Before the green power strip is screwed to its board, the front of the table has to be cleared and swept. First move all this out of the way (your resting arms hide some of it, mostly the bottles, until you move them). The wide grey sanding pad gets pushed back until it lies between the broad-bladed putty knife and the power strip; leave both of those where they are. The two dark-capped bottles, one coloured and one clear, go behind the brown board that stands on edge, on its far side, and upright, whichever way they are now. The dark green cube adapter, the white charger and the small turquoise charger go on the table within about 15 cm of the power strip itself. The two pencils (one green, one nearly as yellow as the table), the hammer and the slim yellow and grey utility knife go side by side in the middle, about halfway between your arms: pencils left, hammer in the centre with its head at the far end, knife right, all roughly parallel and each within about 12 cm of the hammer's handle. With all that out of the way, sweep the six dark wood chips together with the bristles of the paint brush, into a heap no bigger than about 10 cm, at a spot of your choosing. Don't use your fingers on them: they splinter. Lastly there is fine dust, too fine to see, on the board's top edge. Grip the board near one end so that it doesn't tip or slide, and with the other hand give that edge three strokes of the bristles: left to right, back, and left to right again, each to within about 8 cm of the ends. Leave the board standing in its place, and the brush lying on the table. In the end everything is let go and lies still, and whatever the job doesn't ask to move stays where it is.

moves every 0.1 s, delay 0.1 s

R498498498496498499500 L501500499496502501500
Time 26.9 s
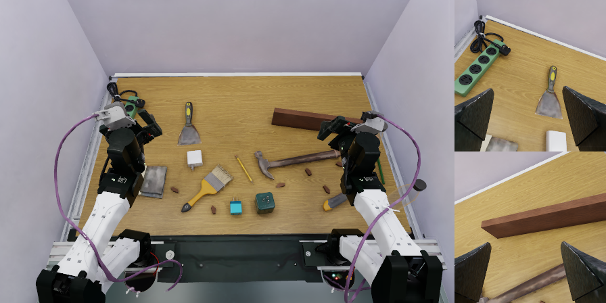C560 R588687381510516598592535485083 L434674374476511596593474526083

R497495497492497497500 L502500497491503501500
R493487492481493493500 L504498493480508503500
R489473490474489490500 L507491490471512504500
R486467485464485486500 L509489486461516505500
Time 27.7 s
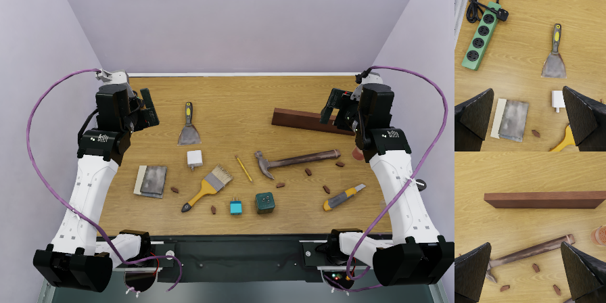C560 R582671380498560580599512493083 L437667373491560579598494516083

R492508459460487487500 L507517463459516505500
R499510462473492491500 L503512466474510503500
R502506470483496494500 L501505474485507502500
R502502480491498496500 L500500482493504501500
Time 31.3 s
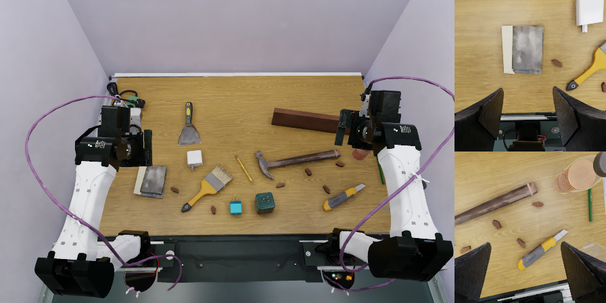C560 R603689363521573565596496473083 L434693343497583556600502503059

R560529526531521491500 L492557472517504500500
R549525532528517492500 L493559477516505500500
R534510533523510493500 L496556486513505500500
R524500530519506495500 L499551494511505500500
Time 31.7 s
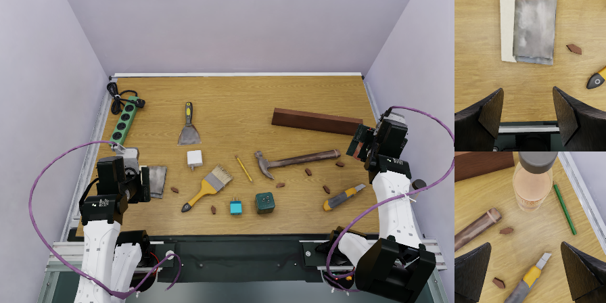C560 R619703368538558572590496456083 L430715329497574567600501504059

R515492522515504497500 L502535504508506500500
R510492513511503498500 L503523508506505500500
R507496506508503499500 L502507511506504501500
R505501502505503500500 L502501511506503501500
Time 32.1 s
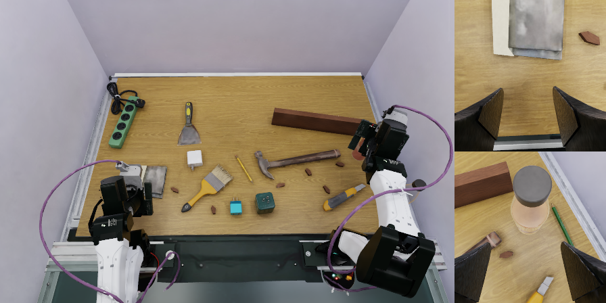C560 R621700372540550576589497455083 L430723329498573568600501501059

R505503500504503501500 L502500509505503500500
R504504500503502501500 L501501507504502500500
R504504499503502501500 L502502506503502500500
R504504499503502501500 L502502506503502500500
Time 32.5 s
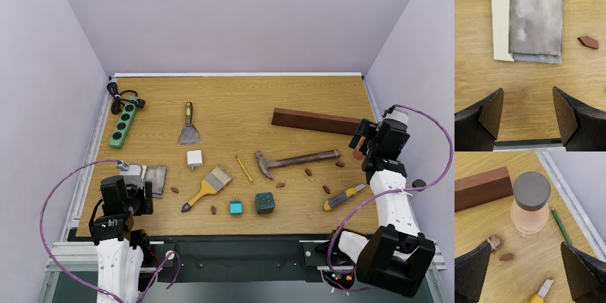C560 R621700372541550577589497454083 L430723330499572570600501500059

R504504499503502501500 L501502505503501500500
R503504499503502501500 L501502505
R503504499502502501500 L502502505
R502503499502502501500 L501503505
R502501500503502501500 L501503505
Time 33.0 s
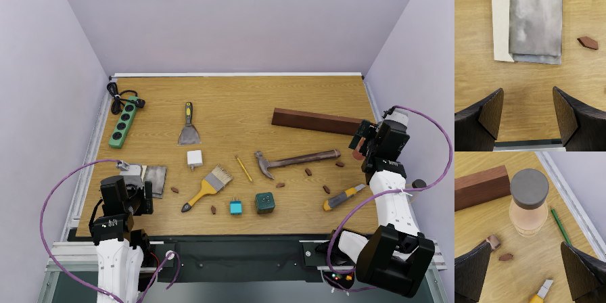C560 R621701372541550576589498454083 L430723330499571570600501500059

R502501500503502501500 L501503505
R502501500502502501500 L501502505
R502501500 L500502505
R502501500 L501502505
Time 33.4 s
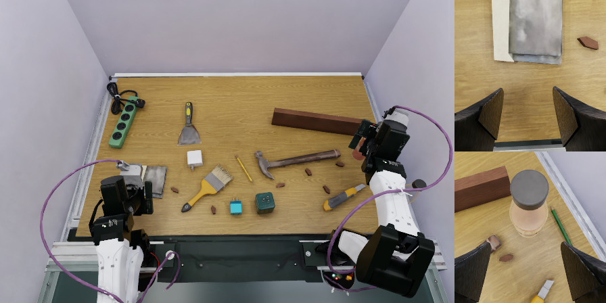C560 R621701372541549577588498453083 L430723330499571570600501500059

R502501500 L501502505
R502501500 L501502505
R502501500 L501502505
R502501500 L501502505
R502502500 L501502505
R502502499 L501502505
R501502499 L501502505
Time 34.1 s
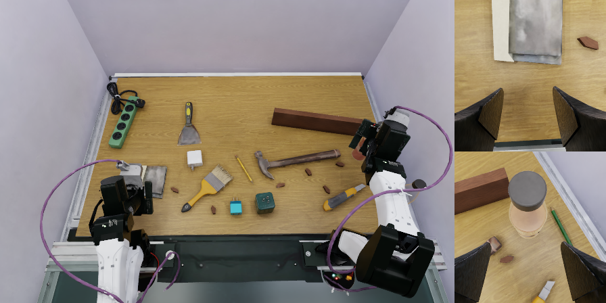C560 R622701372542549577588499452083 L430723330499571570600501500059

L501502505
L501502505
L501502505
R502504502 L500505505503502500500
R503506504 L500508505503503500500
R507513511 L499515506505505500500
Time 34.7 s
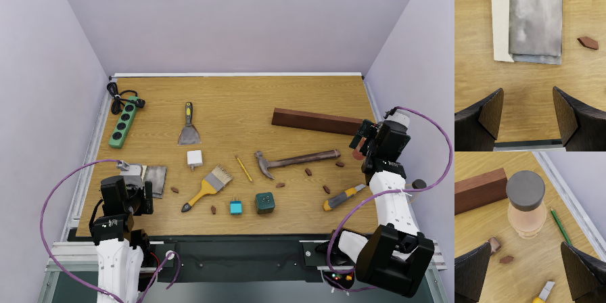C560 R622701373542549576588499452083 L430724330499571570600501500059

R510519517 L499521506506506500500
R513523523 L500524507507507500500
R513523526502498499500 L502523508506507500500
R511517526503497499500 L503515509506507500500
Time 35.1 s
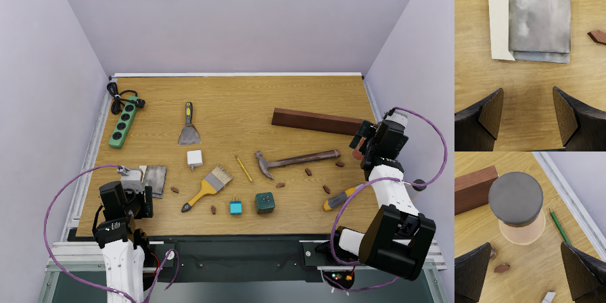C560 R626710377544552574586499450083 L429731329501571571600501498059

R508511525504496498500 L502509509506505500500
R505503520505496498500 L501503509506504500500
R503497516505496498500 L502501508505503500500
R501493511504496498460 L502500507504503500500
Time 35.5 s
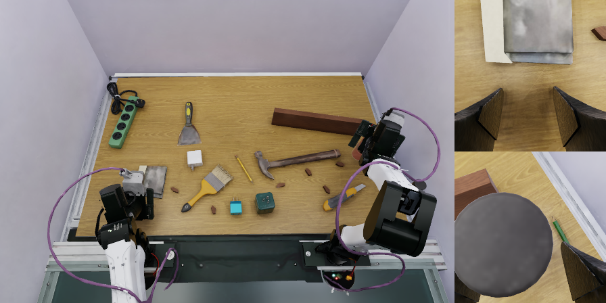C560 R629715382544551574586500450083 L429733330503569572600501495059

R499494507503496499460 L502501506503503500500
R498496505501496499460 L502501505503502500500
R498497504500497499460 L502502504503502500500
R498497504500497499460 L502502504503502500500
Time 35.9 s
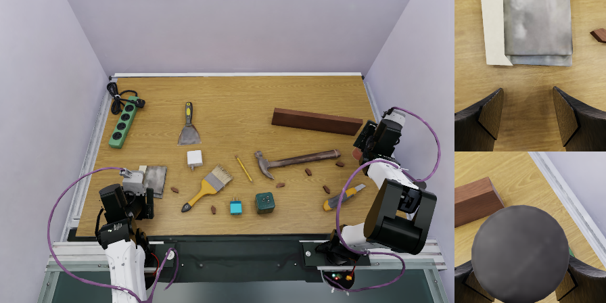C560 R629714383543549576587500450054 L429733331503569573600501495059

R498497504500497499460 L502502504502502500500
R498497504500497499490 L502503504
R498497504500497499490 L502503504
R498497504500497499490 L502503504
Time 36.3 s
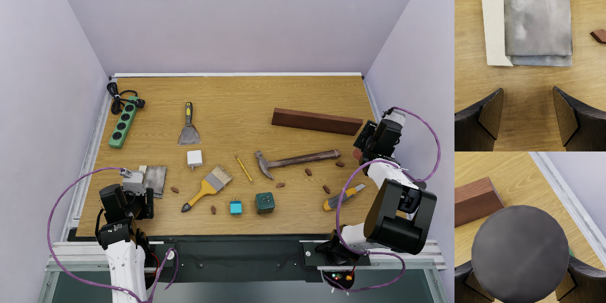C560 R629715383543549576587500451054 L429733331503568573600501495059

R498497504 L502503503
R499497503 L502503503
R499497503 L502503503
R499497503 L503503503
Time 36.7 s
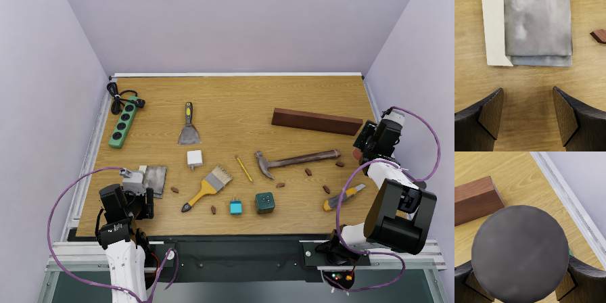C560 R629715383542549576588499452054 L429733331503568573600501495059

R499497503 L502503503
R500497503 L502503503
R500497503 L502503503
R499497503 L502503503
R499497503 L502503503
R499497503 L502503503
R500497503 L502503503
R500497503 L502503503
R500497503 L502503503
R499497503 L502503503
R499497503 L501503503
R500497503 L502503503
R500497503 L502503503
R500497503 L502503503
R500497503 L502503503
R500497503 L503503503
R500497503 L502503503
R500497503 L501503503
R500483503 L498499510503499500500
R500469502 L496496516505497501500
R500446502501499500490 L495493527508496501500
R500424503504498499490 L495491536510494501500
